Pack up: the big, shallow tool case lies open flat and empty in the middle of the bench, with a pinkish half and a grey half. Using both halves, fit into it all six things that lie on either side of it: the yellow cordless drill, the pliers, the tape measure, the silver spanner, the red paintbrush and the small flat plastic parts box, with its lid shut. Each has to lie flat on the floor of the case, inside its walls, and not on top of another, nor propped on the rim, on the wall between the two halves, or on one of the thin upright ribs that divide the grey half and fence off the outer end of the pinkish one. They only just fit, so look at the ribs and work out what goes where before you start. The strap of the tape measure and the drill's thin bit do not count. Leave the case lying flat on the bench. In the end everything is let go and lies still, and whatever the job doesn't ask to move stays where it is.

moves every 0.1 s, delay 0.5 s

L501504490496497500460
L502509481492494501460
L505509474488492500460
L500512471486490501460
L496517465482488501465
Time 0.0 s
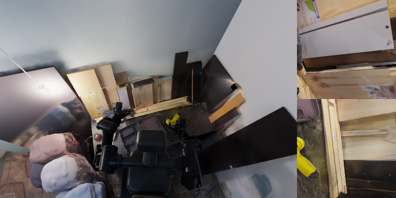C560 R568792363489559580599502513107e581787252 L456791395512558581599502484107e432788287

L496519460479486500477
L495520458477485498492
L492528454474486500500e386433503
L489531453474487501500e401425510
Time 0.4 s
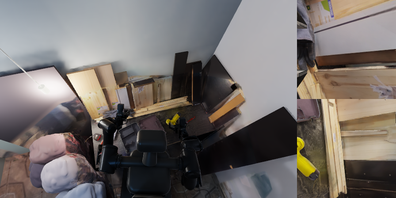C560 R568792363489559580599502513107e581787252 L458795387505567574600502492054e432787287

L488528454476487501500e428430514
L486524459478488500500e456447510
L489518465482490498500
L490515470485490496500
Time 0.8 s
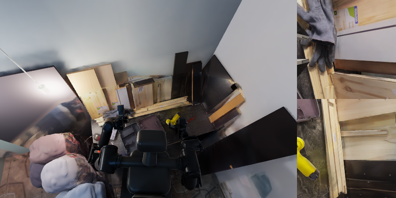C560 R568792363489559580599502513107e581787252 L458798378498580561600497506032e419781288

L490516469485490495500e486479494
L488517468485489495500e483473494
L485517468485490495500
L486517468489493496500
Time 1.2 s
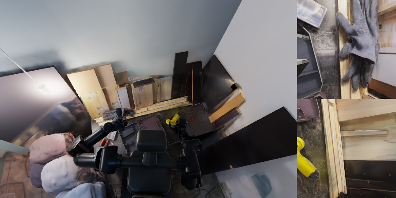C560 R568792363489559580599502513107e581787252 L453808360492595529596500526032e392758291

L484518469492495498500
L486517467495498499500e485465492
L486517467e486461495
L485517465
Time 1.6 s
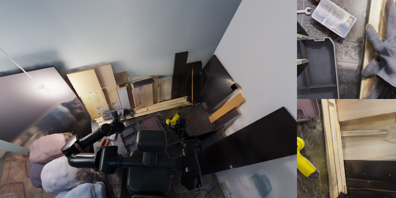C560 R568792363489559580599502513107e581787252 L450814348498600507592499540032e386749289

L486518464
L487517467
L489514471
L492511476
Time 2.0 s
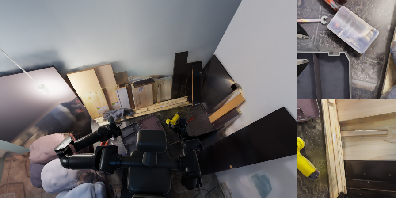C560 R568792363489559580599502513107e581787252 L444821337501600501589499545032e381737286

L495506485
L497505488
L497505489
L496505488
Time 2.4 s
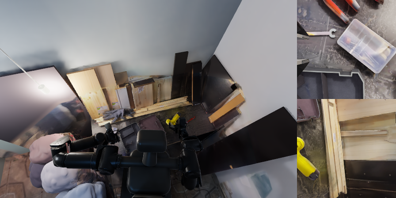C560 R568792363489559580599502513107e581787252 L439827326500600501590500545032e379726286

L497504490
L497504492
L498503492
L498503493
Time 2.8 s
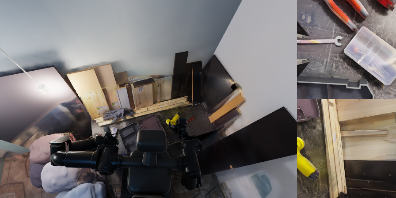C560 R568792363489559580599502513107e581787252 L437830321500600500590500544032e378722286

L498503493
L499503494
L499501496
L501500498
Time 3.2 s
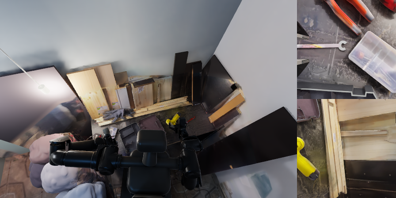C560 R568792363489559580599502513107e581787252 L435831318500600500590500544032e378721286

hold
hold
hold
hold
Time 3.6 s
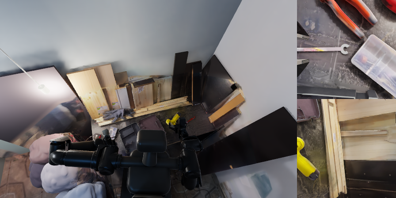C560 R568792363489559580599502513107e581787252 L435832316500600500590500544032e378720286

hold
L500503500
L499505501
L498506501
L498506502
L498507502
L498506502
L498506502
